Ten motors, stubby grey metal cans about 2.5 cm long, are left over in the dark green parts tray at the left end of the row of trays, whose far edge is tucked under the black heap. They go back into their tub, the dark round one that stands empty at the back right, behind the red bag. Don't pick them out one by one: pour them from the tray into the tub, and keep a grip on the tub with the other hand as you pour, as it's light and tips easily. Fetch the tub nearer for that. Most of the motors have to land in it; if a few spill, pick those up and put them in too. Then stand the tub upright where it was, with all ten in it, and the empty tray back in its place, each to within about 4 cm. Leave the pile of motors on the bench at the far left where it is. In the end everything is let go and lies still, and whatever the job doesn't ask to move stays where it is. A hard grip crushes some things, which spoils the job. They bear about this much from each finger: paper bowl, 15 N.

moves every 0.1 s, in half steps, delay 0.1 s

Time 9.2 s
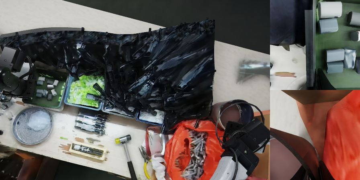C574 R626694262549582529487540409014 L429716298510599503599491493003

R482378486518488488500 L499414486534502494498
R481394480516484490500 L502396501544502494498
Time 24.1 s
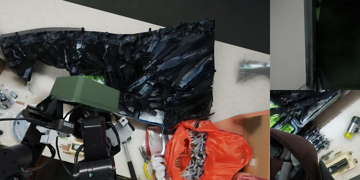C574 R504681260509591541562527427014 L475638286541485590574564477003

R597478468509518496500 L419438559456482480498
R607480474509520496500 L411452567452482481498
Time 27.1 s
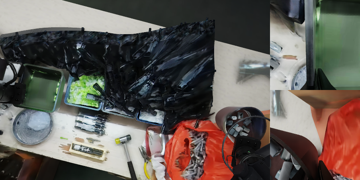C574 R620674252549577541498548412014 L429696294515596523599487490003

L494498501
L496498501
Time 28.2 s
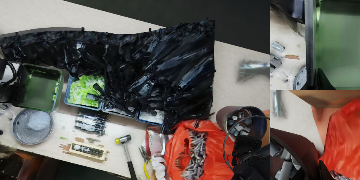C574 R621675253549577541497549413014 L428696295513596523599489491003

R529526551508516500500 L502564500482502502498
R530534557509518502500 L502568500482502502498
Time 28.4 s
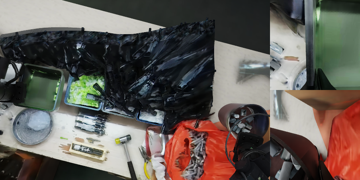C574 R624677256549576542494551414014 L428700295512597520599489491003

R524544558504516501500 L502560501484502502498
R517552552502514501500 L502554501484502502498
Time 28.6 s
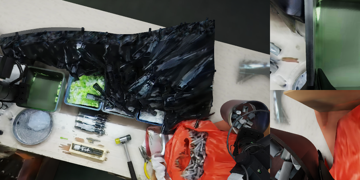C574 R627680260550576542490553416014 L428706295511598515599490492003

R507558535497510503500 L500544502486502501498
R502560524495508503500 L503538503488500501498
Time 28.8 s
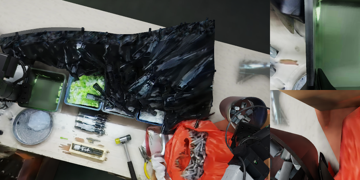C574 R628686264550577540487553416014 L428709295510599511599491492003

R498554519492504502500 L504530507490502500498
R496552517492504502500 L502528510492502500498
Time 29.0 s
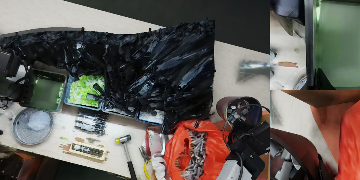C574 R629692265548579538484551415014 L428711296510599508599491493003

R492546518492502500500 L504526516
R488542519492502500500 L502524518
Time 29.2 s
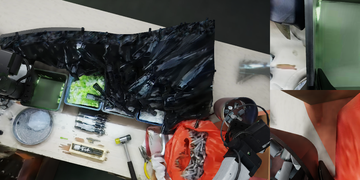C574 R628697265546581536482548414014 L429713297510599506599490492003

R486536518492500500500 L500520518502498500498
R485532516492500500500 L498520519506498499498
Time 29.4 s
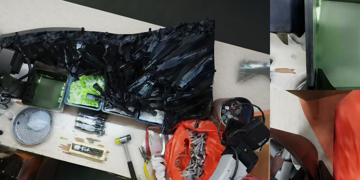C574 R627701266545582535481546413014 L429714298510599505599490492003

R486524512494500499500 L498520517510498498498
R488516509494502499500 L499526513514496497498
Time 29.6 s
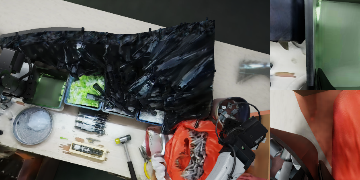C574 R627705267544583534481545413014 L430715300511599508599490492003

R490512509495502497500 L497524505516496498498
R489514507493500498500 L495514495516496498498
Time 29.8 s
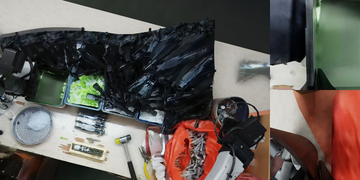C574 R626705267543584533480545413014 L430718303512598513599489491003

R489512507493500498500 L493508489512496499498
R491512506 L492506485508498500498
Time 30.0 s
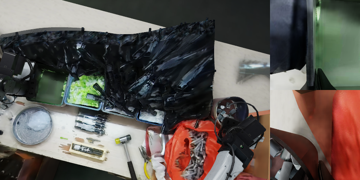C574 R626705267543584533480544413014 L430719304513597519599489491003

R491512506 L494502485
R491510506 L494500485
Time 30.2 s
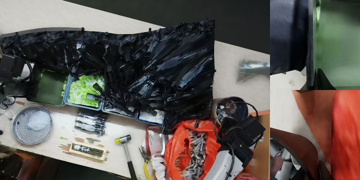C574 R626706267543584533480544412014 L430720304513597521599488491003

R491506506 L494500485
R491504506 L494500485
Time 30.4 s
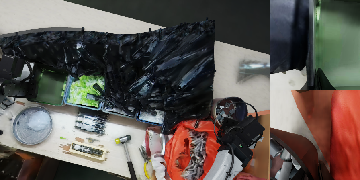C574 R626706267543584532480544412014 L430720304513597522599488492003

R493504506 L494500485
R496504501 L495500489
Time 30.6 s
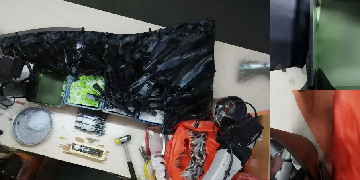C574 R625706268544584532481543412014 L430720303513597522599488492003

R501504498 L498500492
R503504495 L499498496
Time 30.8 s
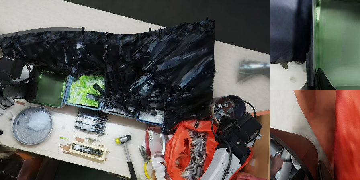C574 R625706268544584531481543412014 L430720302513597522599489492003

R501504496
R501504498
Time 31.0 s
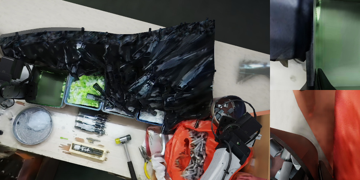C574 R625707268544584531481542411014 L430720302513597522599489492003

hold
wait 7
R500502502502500500514 L500498500500500500514
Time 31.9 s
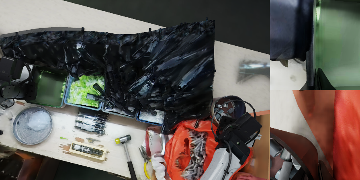C574 R625707268544584531481542411014 L430720302513597522599489492003

R501502504502500500505 L500498500500500500513
R498504509503500497508 L500498500500500500526
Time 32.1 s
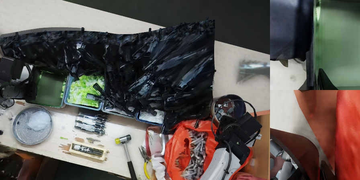C574 R625706269545583532481543412020 L429720302512597522599489492010

R499504513505500497505 L500498500500500500517
R497504515505500495513 L500492498500500500508
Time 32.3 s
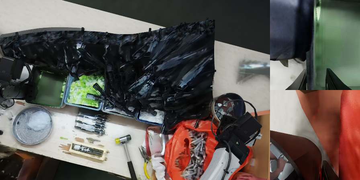C574 R626707270547582533481546413024 L429720302512597522599489492027

R496500517505498495509 L500484498
R490492517503498495511 L497464495
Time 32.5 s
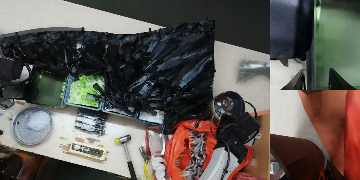C574 R627707271548580535482548414033 L429720302512597521599489492031

R487486513501498496507 L494446493
R479470507 L495428495
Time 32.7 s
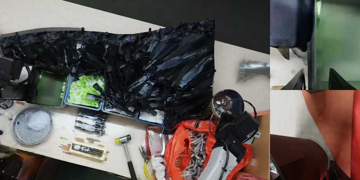C574 R627707273549579536483550415040 L429718300512597519599489493031

R471456501498498500500 L493416498508500498500
R462438497 L491404496510500498500
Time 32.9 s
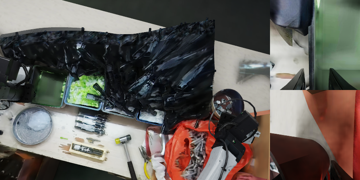C574 R627707273550579536483550415041 L428713297512598518599490493031

R458420496496498501500 L489396490510500498500
R455400492 L486390483510500498500
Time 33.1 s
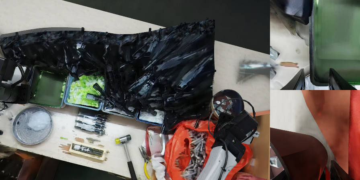C574 R624706272547581534482547414041 L427707295511598518599490493031

R453380493503498495500 L487388479512500497500
R453364491504500493500 L489410488510500498500
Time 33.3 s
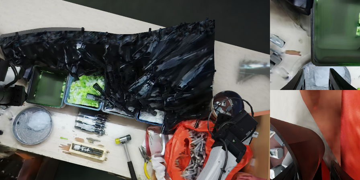C574 R620703271545583532481544412042 L426698291511598518599490493031

R447364486504500493500 L493432498510502498500
R458384489506500492500 L496464509508502498500
